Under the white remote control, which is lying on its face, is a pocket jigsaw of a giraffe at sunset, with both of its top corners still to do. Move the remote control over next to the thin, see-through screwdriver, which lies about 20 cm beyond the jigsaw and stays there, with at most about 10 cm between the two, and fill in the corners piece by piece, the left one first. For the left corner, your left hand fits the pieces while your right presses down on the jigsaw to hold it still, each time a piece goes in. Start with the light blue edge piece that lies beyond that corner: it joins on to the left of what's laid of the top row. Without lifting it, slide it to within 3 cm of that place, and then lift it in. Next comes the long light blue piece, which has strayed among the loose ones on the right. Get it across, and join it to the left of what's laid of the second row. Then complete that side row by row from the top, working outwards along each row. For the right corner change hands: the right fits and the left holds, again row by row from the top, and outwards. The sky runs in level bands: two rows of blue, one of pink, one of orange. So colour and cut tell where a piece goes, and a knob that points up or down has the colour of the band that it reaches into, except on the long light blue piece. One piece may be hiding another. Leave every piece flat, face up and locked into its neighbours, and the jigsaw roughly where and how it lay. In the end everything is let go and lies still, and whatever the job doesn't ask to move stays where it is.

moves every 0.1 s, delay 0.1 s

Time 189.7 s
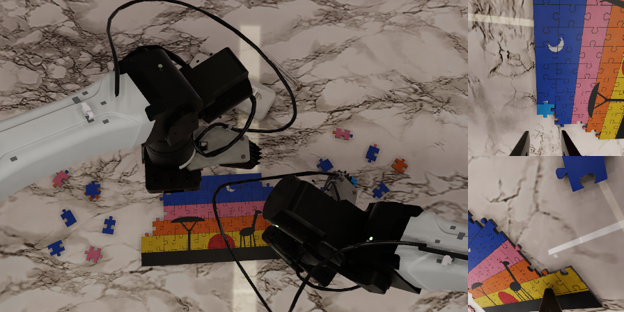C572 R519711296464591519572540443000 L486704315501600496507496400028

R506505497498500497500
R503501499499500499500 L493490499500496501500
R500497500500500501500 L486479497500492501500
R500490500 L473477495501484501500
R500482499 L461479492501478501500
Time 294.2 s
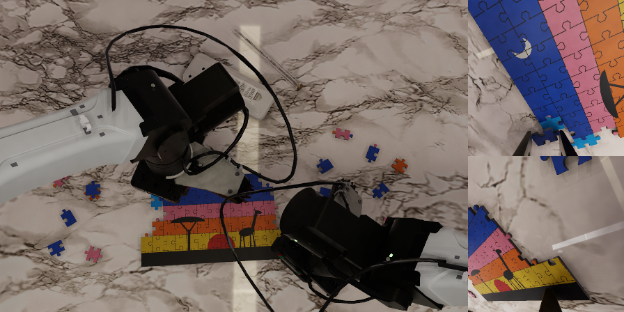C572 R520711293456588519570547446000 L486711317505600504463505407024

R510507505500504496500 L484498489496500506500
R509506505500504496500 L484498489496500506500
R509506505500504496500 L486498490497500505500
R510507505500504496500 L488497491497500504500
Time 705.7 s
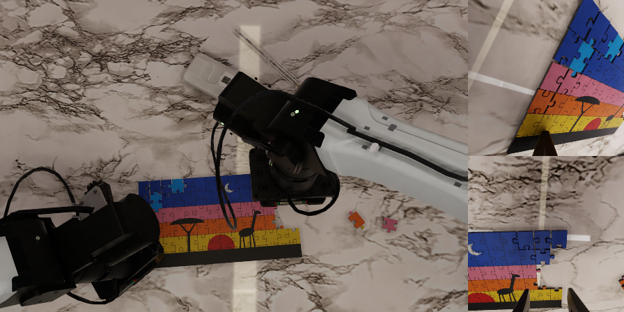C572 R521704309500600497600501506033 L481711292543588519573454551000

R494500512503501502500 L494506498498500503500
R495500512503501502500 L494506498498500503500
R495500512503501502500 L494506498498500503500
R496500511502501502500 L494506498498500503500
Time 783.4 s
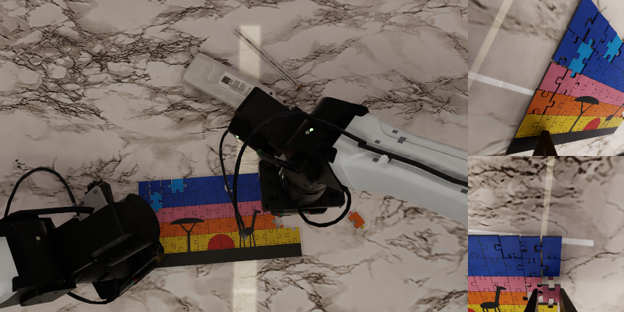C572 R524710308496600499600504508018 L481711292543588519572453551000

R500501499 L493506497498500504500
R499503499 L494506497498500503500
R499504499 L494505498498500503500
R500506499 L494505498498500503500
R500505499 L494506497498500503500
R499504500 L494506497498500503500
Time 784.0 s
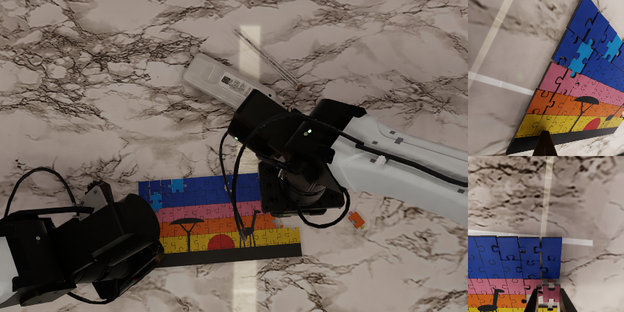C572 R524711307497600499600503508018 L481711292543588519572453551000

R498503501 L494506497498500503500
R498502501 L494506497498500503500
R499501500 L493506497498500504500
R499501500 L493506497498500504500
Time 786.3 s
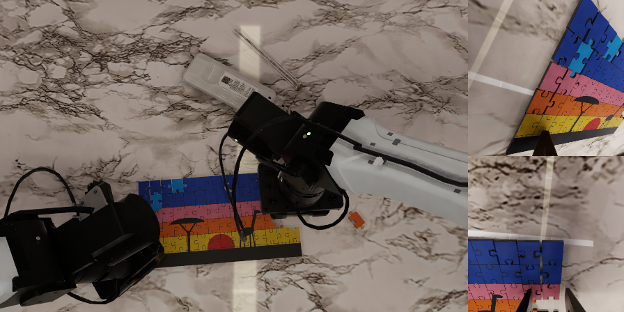C572 R524712307497600498600503508028 L481711292543588519572453551000

R498457502 L493506497498500504500
R496458503502500503500 L493506497498500504500
R497462502502500503500 L494506497498500503500
R497475502502500502500 L494506498498500503500
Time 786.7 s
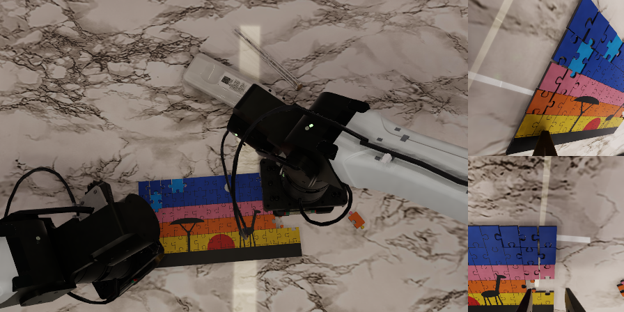C572 R524706307498600498600502508028 L481711292543588519572453551000

R497485503 L494506498498500503500
R495489504502500503500 L494506497498500503500
R494492505502500503500 L494506497498500503500
R494495505502500503500 L493506497498500503500
R495498504502500502500 L493506497498500504500
R495498504502500502500 L493506497498500504500
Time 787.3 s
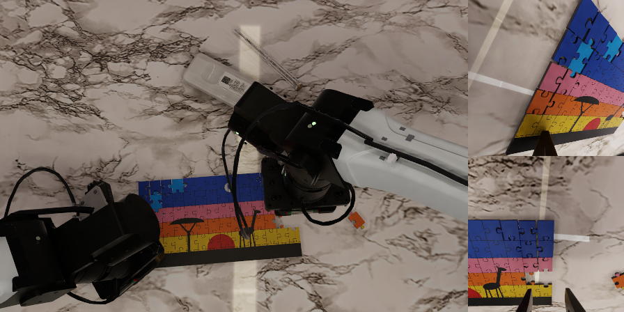C572 R525705307498600498600502508028 L481711292543588519572453551000

R496498504 L493506497498500504500
R497498503 L494506497498500503500
R497498503 L494505498498500503500
R497498503 L494505498498500503500
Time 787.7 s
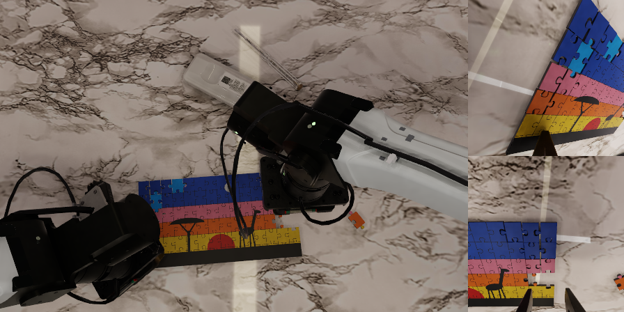C572 R524705307497600499600503508028 L481711292543588519572453551000

R498498503 L494506497498500503500
R498498502 L494506497498500503500
R498498502 L494506497498500503500
R498498502 L493506497498500503500
R498498501 L493506497498500504500
R498498501 L493506497498500504500
R499498501 L493506497498500504500
R498498501 L494506497498500503500
R498498501 L494505498498500503500
R498498501 L494505498498500503500
R498498501 L494506497498500503500
R499498501 L494506497498500503500
R507492504501495501500 L494506497498500503500
R516487508501491501500 L493506497498500503500
R530487512501484501500 L493506497498500504500
R543488514500479500500 L493506497498500504500
R546493510499480499500 L493506497498500504500
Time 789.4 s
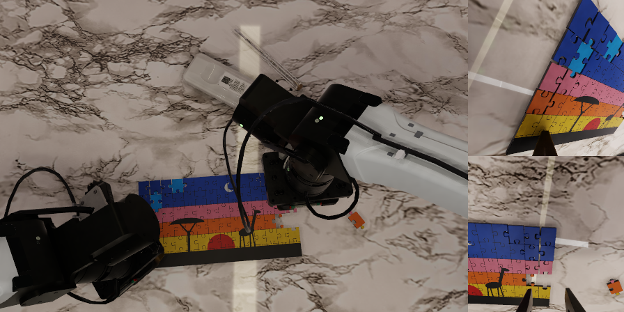C572 R528702311495600501598505517028 L481711292543588519572453551000

R549499506498479498500 L494506497498500503500
R550502502498477497500 L494505498498500503500
R551502502498477498500 L494505498498500503500
R551500507498475499505 L494506497498500503500
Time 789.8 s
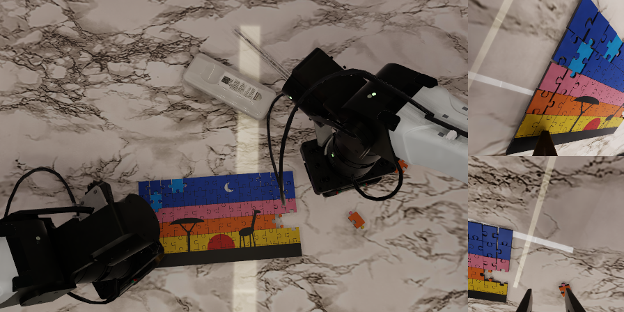C572 R541702314497600500594503533028 L481711292543588519572453551000

R550500510499474499505 L494506497498500503500
R542502508498475499500 L494506498498500503500
R538509505498475499500 L494506497498500503500
R531514504498476499500 L493506497498500504500
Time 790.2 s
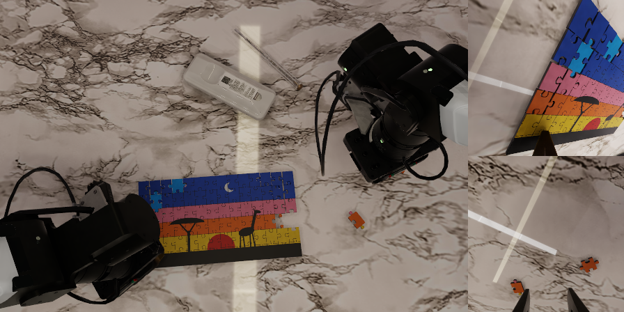C572 R553701319497600500586503550033 L481711292543588519572453551000

R528516502498478500500 L493506497498500504500
R523514503499482500500 L493506497498500504500
R519515502499483500500 L494506497498500503500
R515515499498483500500 L494505498498500503500
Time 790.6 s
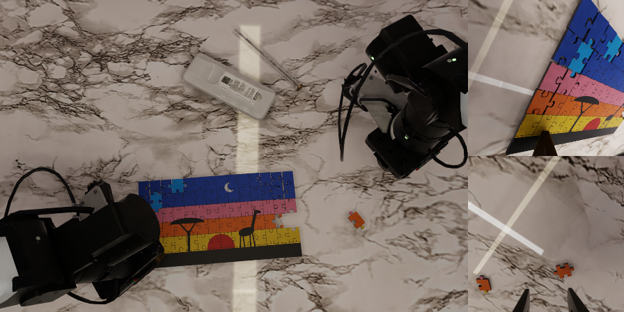C572 R559704322497600500577502564033 L481711292543588519572453551000

R514516498498484500500 L494505498498500503500
R514517496497486499500 L494506497498500503500
R514518496497487499500 L494506497498500503500
R513517494496490499500 L494506497498500503500
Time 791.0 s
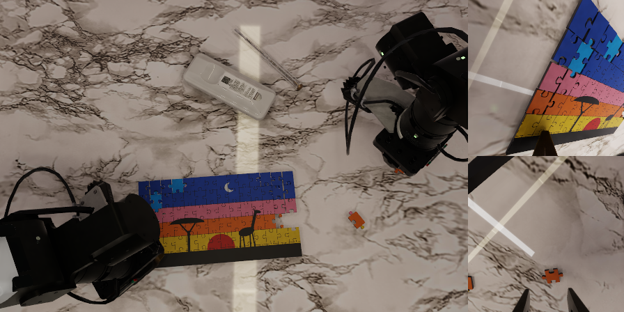C572 R561705324497600501568502573033 L481711292543588519572453551000

R511518493496488499500 L494506497498500503500
R510519492496486499500 L493506497498500504500
R508518491496488499500 L493506497498500504500
R508515491496492499500 L493506497498500504500
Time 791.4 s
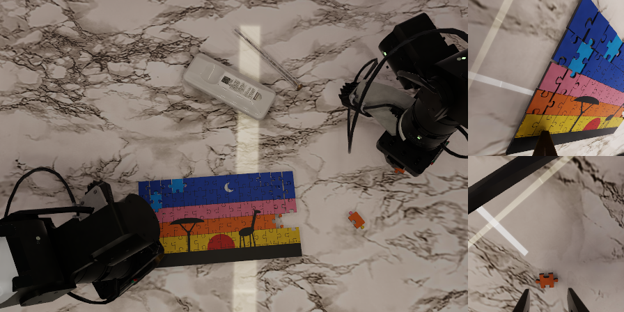C572 R562707324497600501560501580033 L481711292543588519572453551000

R508512491496495499500 L494506497498500503500
R508511491496497499500 L494505498498500503500
R509511491496498499500 L494505498498500503500
R509511491496499499500 L494506497498500503500
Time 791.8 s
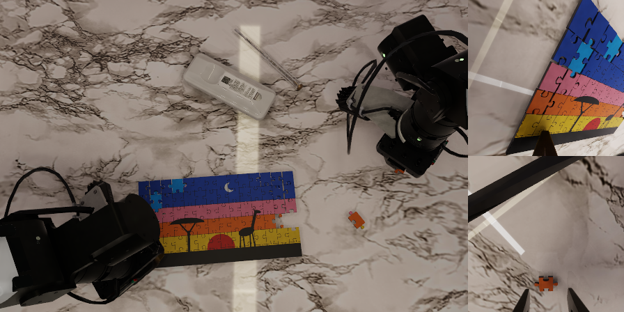C572 R562708324497600501558501582033 L481711292543588519572453551000

R507510492496499499500 L494506497498500503500
R504506495 L494506497498500503500
R501503497 L494506497498500503500
R500500498 L493506497498500504500
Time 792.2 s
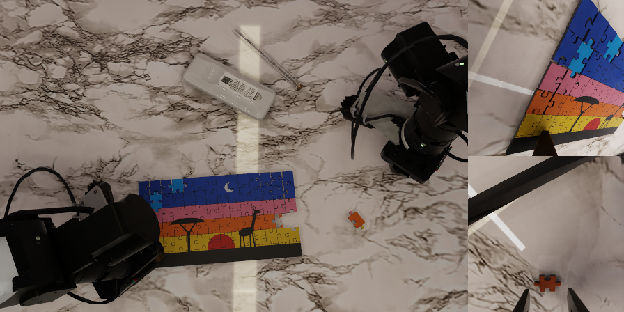C572 R564710322498600498557503582033 L481711292543588519572453551000

L493506497498500504500
L493506497498500504500
L494506497498500503500
L494505497498500503500
R498501500 L494506498498500503500
R498504499 L494506497498500503500
R498506499 L494506497498500503500
R498508499 L494506497498500503500
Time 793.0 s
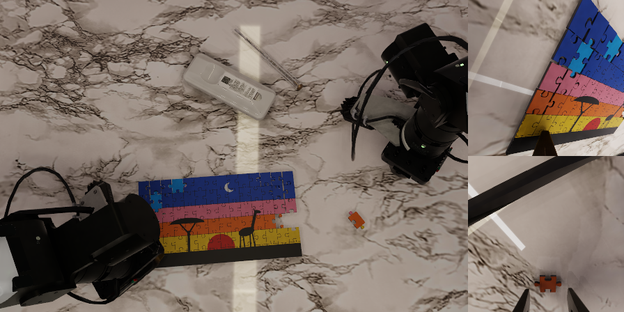C572 R564711322498600498557503582033 L481711292543588519572453551000

R498507499 L493506497498500504500
R498507500 L493506497498500504500
R498505499 L493506497498500504500
R498504499 L494506497498500503500
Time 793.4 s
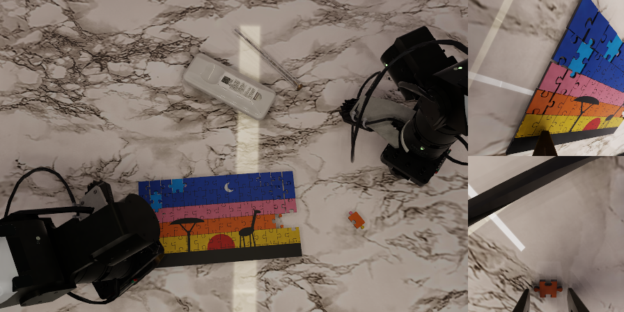C572 R564712322498600498557503582033 L481711292543588519572453551000

R498503499 L494505498498500503500
R498503499 L494505498498500503500
R498503499 L494506497498500503500
R499502499 L494506497498500503500
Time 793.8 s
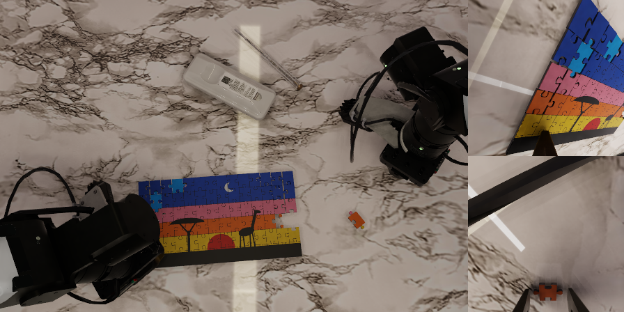C572 R564713322498600498557503582033 L481711292543588519572453551000

L494506497498500503500
L494506497498500503500
L493506497498500504500
L493506497498500504500
L493506497498500504500
L494506497498500503500
L494505497498500503500
R500500500500500500495 L494506498498500503500
R500499500500500500495 L494506497498500503500
R500499500500500500495 L494506497498500503500
R500498499499500500495 L494506497498500503500
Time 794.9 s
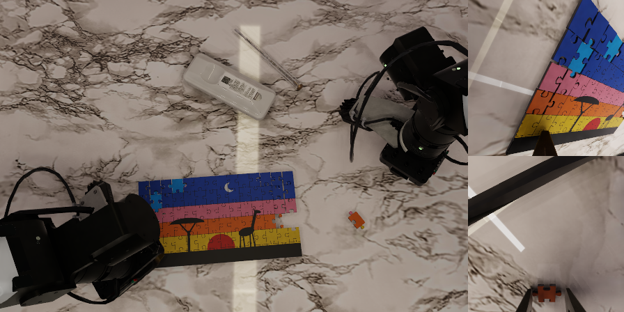C572 R564713322498600498557502582028 L481711292543588519572453551000

R500496499499500500495 L493506497498500504500
R500493498499500500495 L493506497498500504500
R499493498499500500495 L493506497498500504500
R499493498499500500495 L494506497498500503500
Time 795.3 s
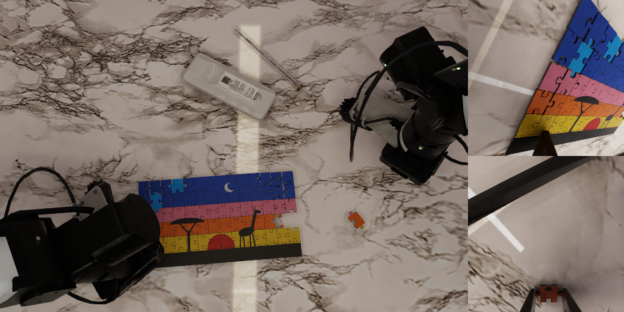C572 R564713322498600499557502582023 L481711292543588519572453551000

R500493498499500500495 L494505497498500503500
R499493499499500501508 L494505498498500503500
R499482499 L494506497498500503500
R499471499 L494506497498500503500
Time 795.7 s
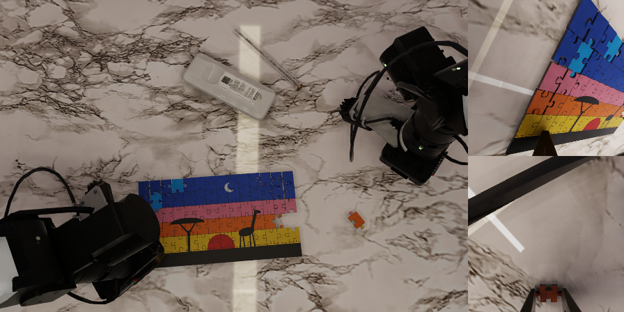C572 R564713322498600498557503582023 L481711292543588519572453551000

R491463499500504500500 L494506497498500503500
R481456504503509501500 L493506497498500503500
R467461503504515501500 L493506497498500504500
R458470498503520501500 L493506497498500504500
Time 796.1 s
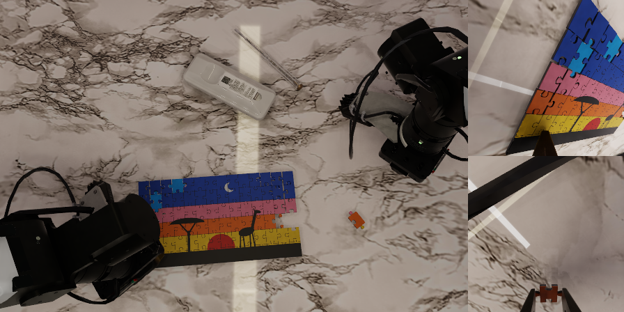C572 R560706321498600495562505578023 L481711292543588519572453551000

R463479497502519501500 L493506497498500504500
R463487493501520500500 L494506497498500503500
R463492491501521499500 L494505498498500503500
R457493488501521499500 L494505498498500503500
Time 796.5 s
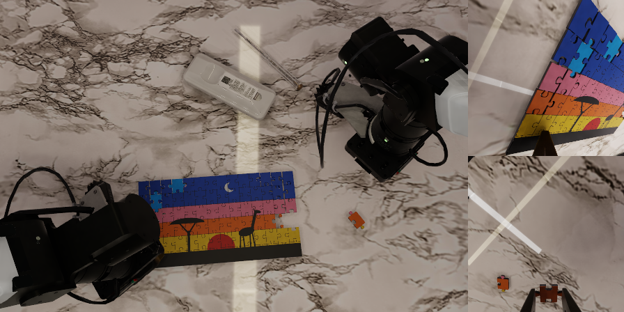C572 R549703318497600496574505567023 L481711292543588519572453551000

R467492492502516500500 L494506497498500503500
R468491492503517501500 L494506497498500503500
R468491490503518501500 L494506497498500503500
R460491487503519500500 L493506497498500504500
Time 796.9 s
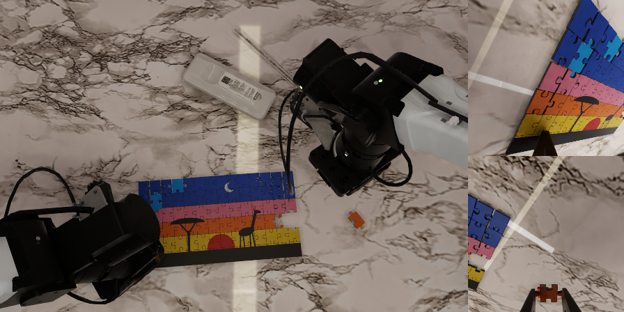C572 R539703314498600495583505555023 L481711292543588519572453551000

R464492490503515501500 L493506497498500504500
R466492487503518500500 L493506497498500504500
R471492485503520500500 L494506497498500503500
R470491485503520501500 L494505498498500503500
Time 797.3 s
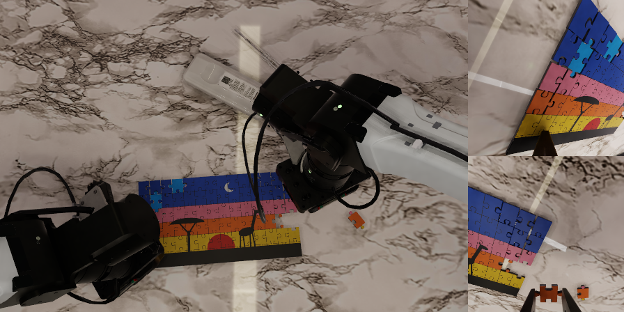C572 R529703307497600495591504542023 L481711292543588519572453551000

R474497485504520501500 L494505497498500503500
R480502490503521501500 L494506497498500503500
R485506495503520501500 L494505497498500503500
R488507498504516501500 L494506497498500503500
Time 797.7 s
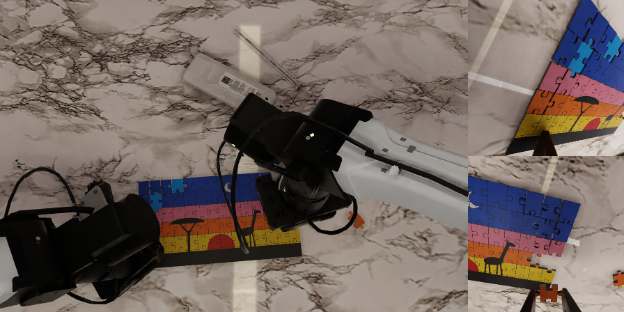C572 R523704301498600495597504526023 L481711292543588519572453551000

R491509501504513501500 L494506497498500503500
R494509502504511501500 L494506497498500503500
R497511504503510500500 L493506497498500504500
R498512505503509500500 L493506497498500504500
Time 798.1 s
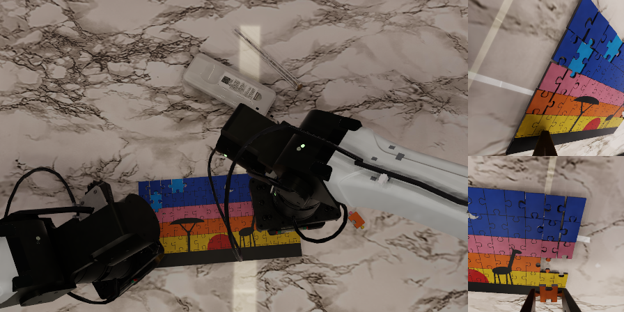C572 R521706301496600496599504514023 L481711292543588519572453551000

R498508505504506500500 L493506497498500504500
R499508505504504500500 L494506497498500503500
R499508505504502500500 L494505497498500503500
R500506505504501500500 L494505498498500503500
